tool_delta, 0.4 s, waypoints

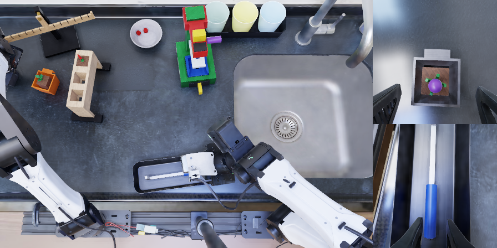R 41 825 85, -48 88 -3, -14 -4 99, 25. L -529 818 363, -50 85 15, 26 -2 97, 79. Camera 885, 0 97 24, 100 0 0

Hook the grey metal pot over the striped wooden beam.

R533519465493511508499 L492497527502497501501
